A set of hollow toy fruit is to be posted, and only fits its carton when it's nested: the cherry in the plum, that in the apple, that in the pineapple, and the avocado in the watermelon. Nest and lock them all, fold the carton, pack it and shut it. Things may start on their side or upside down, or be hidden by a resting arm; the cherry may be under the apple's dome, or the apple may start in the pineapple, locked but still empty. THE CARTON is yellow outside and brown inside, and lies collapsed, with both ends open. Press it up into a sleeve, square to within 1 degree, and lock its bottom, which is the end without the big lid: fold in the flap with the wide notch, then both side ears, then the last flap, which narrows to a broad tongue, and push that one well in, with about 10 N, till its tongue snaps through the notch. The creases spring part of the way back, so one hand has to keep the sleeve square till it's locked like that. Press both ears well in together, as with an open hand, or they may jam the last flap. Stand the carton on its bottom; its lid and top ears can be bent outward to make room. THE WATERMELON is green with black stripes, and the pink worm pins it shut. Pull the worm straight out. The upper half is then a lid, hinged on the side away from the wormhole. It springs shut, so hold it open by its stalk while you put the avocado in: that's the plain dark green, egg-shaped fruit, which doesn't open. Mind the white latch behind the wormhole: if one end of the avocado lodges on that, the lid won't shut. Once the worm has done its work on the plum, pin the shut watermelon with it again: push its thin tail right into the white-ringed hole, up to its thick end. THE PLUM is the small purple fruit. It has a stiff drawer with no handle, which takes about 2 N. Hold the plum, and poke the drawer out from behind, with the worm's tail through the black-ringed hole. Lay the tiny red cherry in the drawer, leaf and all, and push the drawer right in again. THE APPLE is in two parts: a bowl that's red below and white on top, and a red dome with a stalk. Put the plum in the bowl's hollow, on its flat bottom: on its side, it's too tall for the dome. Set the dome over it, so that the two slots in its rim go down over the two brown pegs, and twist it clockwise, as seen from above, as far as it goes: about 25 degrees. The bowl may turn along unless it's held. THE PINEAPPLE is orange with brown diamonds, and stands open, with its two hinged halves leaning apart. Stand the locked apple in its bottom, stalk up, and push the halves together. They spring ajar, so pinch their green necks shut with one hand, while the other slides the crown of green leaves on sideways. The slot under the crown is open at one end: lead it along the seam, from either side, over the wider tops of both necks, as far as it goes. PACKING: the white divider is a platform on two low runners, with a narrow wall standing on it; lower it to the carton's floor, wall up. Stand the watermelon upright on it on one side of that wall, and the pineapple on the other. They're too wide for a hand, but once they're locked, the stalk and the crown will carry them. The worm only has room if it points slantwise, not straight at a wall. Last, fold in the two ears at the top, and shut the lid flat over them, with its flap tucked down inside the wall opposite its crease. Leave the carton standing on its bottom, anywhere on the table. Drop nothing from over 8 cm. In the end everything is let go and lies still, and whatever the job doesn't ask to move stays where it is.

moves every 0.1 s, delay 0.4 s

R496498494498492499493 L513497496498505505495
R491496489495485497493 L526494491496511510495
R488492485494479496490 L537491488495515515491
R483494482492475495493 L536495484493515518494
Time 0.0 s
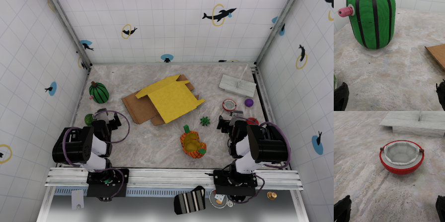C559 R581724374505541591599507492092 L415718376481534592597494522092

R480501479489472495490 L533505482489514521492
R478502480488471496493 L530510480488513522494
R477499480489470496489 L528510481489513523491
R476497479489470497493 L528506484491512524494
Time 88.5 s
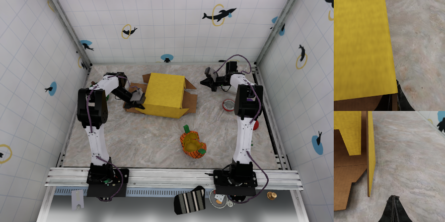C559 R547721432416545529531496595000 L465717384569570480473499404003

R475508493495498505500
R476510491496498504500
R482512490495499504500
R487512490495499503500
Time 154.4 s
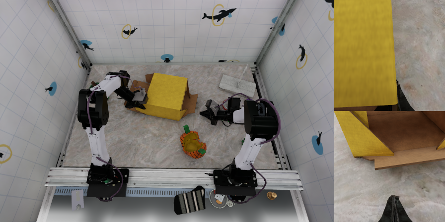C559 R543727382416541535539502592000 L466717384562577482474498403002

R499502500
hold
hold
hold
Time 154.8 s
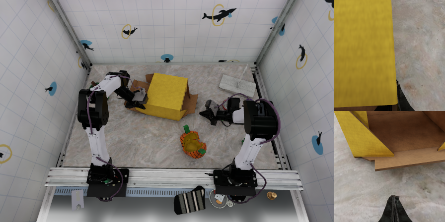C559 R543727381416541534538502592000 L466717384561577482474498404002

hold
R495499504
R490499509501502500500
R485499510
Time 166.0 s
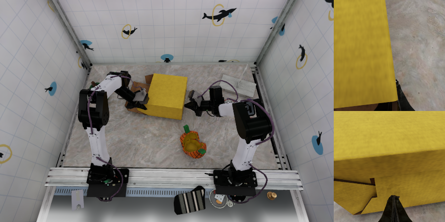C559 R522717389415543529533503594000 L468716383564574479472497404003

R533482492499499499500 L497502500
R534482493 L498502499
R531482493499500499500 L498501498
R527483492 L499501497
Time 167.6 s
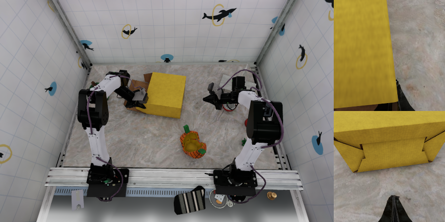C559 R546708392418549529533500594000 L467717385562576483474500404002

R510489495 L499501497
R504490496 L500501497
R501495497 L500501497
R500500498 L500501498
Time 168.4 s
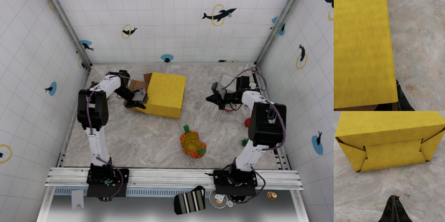C559 R549705391417547530535501594000 L466717385562576483474500403002

L500500498
L499500498
L500500498
L500500498
L500500498
R500502499 L503497509498495500499
R500502499 L505495519498489500499
R500502499 L509495533499484500499
R500502499 L513497546501481499499
R500502499 L512500542503485498499
R500502499 L513503546505486497499
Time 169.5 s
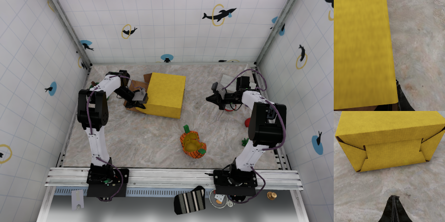C559 R549705391417547530535501594000 L466716385562576482475498403002

R500502499 L514504546506487497499
L514504548506486497499
L514504546507489496499
L513504542508491496499
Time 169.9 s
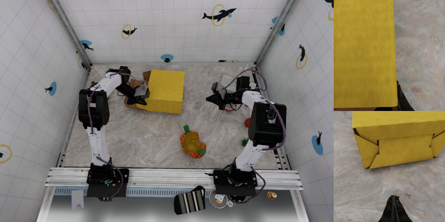C559 R549705391417547530535501594000 L468714389562577487487493401002

L512504539508493496499
L511503536508494496499
L511502535508495496499
L510502532508496496499
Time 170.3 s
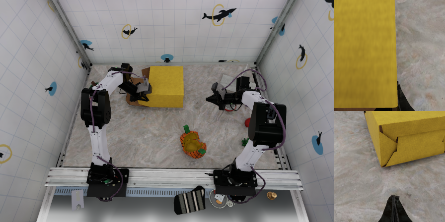C559 R549705390417547530535501594000 L470714396562578493497493400002

L510505528508496496499
L509508525507497496499
L509509524507497496499
L508509523507498496499
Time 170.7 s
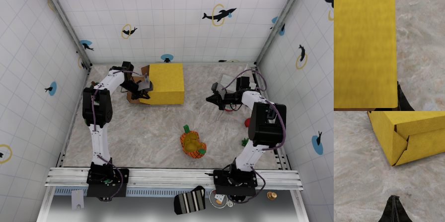C559 R549705390417547530535502594000 L471715401562578496502494400002

L508508521506498496499
L507508520506499496499
L507507520506499496499
L507507520506499496499
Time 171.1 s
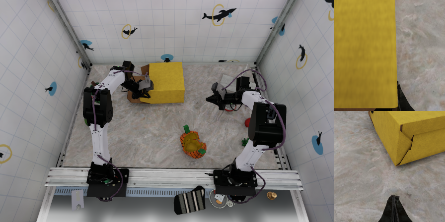C559 R549705390417547530535502594000 L472715402562578498503494400002

L507506518506499496499
L506503514505499496499
L505499510504500497499
L504497506503500497499
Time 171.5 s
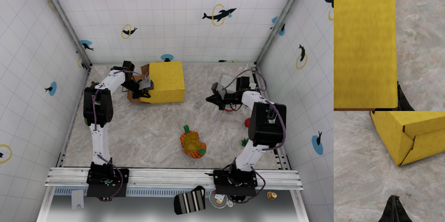C559 R549705390417547530535502594000 L472716403562578499504496400002

L504497505503501497499
L504498504502501498499
L503498503502502498499
L503498502502502498499
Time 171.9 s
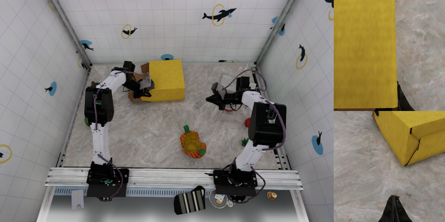C559 R549705390417547530535502594000 L473718406563578502506498400002

L502498500
L501498500
L501498500
L501498500
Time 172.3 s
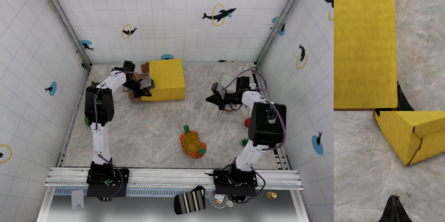C559 R549705390417547530535502594000 L473718407564577502506498400002

L501498500
L501498500
hold
hold
hold
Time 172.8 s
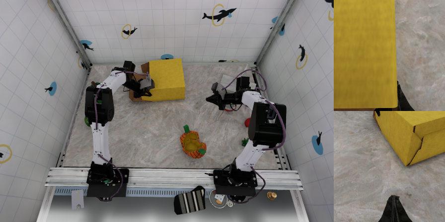C559 R549705390417547530535502594000 L473718407564576502506498400002

hold
hold
hold
L500498500500500500521
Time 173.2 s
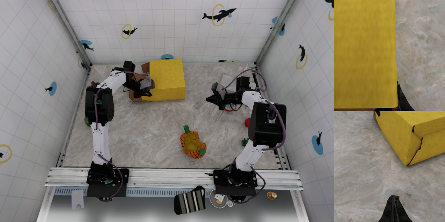C559 R549705390417547530535502594000 L474718407565576502505498400002

L500498500500500500521
L500498500500500500515
hold
hold
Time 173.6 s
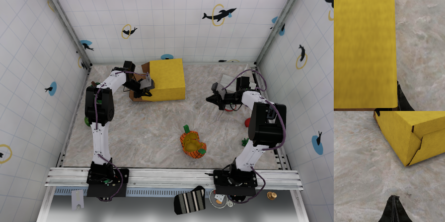C559 R549705390417547530535502594000 L474718407565576502505499400004

hold
L500499500500499501523
L500499501500499501523
L500499501500499501512
hold
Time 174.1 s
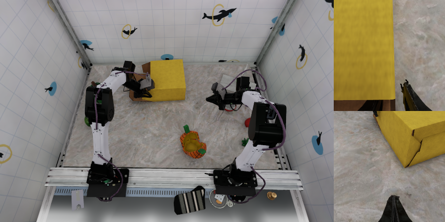C559 R549705390417547530535502594000 L474718407565576502504499400021

L499499501
L499499501
L498499497499500501500
L498500493497501501500
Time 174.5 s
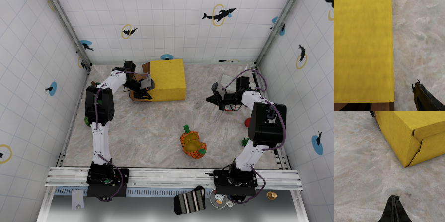C559 R549705390417547530535502594000 L474718407565576502504499400044

L492493492
L485485492
L480478492
L477472493
L474470493
L474467491
L475464496502500499500
L476463501503499499500
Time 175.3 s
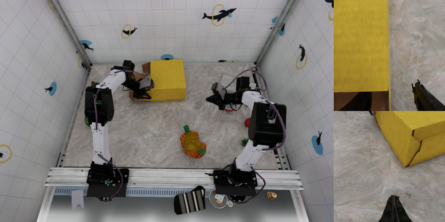C559 R549705390417547530535502594000 L472716406565576500504497400044

L468463498503494499500
L462463494503489498500
L465470488501489498500
L463473487500487498500
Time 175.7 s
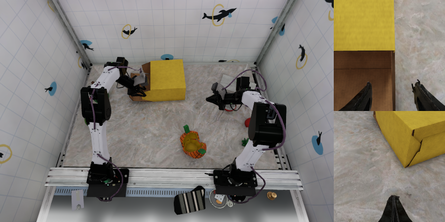C559 R549705390417547530535502594000 L465710407564577501505497400044

L462476490500484498500
L464480491500484497500
L461478493501482497500
L460476495502481497500
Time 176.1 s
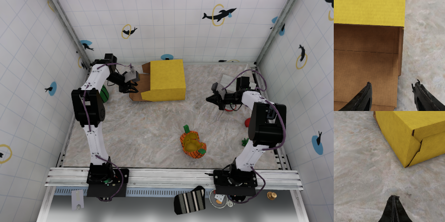C559 R549705390417547530535502594000 L455702408564576510515501401044

L464478496502483497500
L462477495502482497500
L461478495502481497500
L464479494502483498500
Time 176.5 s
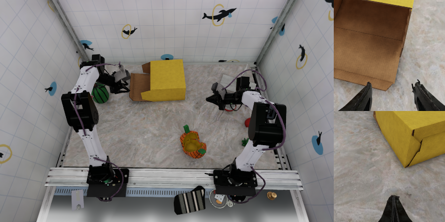C559 R549705390417547530535502594000 L443698407562576519531499405044

L462478495502482498500
L460478495502481498500
L463481494502482498500
L460482493502481498500
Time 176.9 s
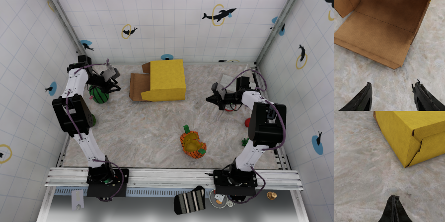C559 R549705390417547530535502594000 L431694406559575531548499412044

L459483493502481499500
L462485494502482499500
L462487494502482500500
L464490494502483500500
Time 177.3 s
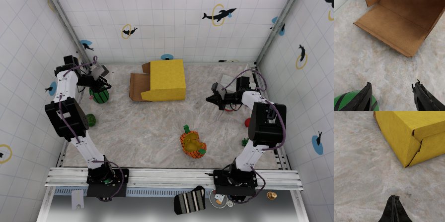C559 R549705390417547530535502594000 L419689406554573542563498422044

L466491495502484501500
L470491495502486501500
L474492495502488502500
L478493495502490502500
